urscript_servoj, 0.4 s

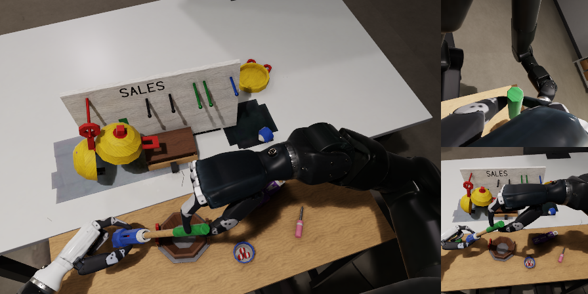R joints -70 -30 36 -18 19 7 36, 295 70 358, -57 61 -55, 24 76 60, 14, tips -31 90 169, -32 130 175, -32 98 117, -52 101 114, -69 103 109. L joints -13 35 7 -9 -7 0 -47, 386 196 145, -2 -93 -37, 95 -13 30, 26, tips -7 87 173, -7 135 184, 6 98 122, 25 101 123, 44 103 122. Camera 141 72 862, 48 -13 -87, -25 -97 0
servoj([-1.2219, -0.5271, 0.6219, -0.3102, 0.3261, 0.1179, 0.6236]) # right
rq_move(220) # right
set_thumb([-0.031, 0.090, 0.169]) # right
set_index([-0.032, 0.130, 0.175]) # right
set_middle([-0.032, 0.098, 0.117]) # right
set_ring([-0.052, 0.101, 0.114]) # right
set_little([-0.069, 0.103, 0.109]) # right
servoj([-0.2255, 0.6155, 0.1234, -0.1557, -0.1178, 0.0072, -0.8247]) # left
rq_move(186) # left
set_thumb([-0.007, 0.087, 0.173]) # left
set_index([-0.007, 0.135, 0.184]) # left
set_middle([0.006, 0.098, 0.122]) # left
set_ring([0.025, 0.101, 0.123]) # left
set_little([0.044, 0.103, 0.122]) # left

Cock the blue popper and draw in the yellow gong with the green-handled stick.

servoj([-1.2160, -0.5132, 0.6307, -0.2964, 0.3088, 0.1047, 0.6218]) # right
rq_move(255) # right
set_index([-0.032, 0.129, 0.175]) # right
servoj([-0.2247, 0.6181, 0.1247, -0.1606, -0.1163, 0.0119, -0.8223]) # left
rq_move(255) # left
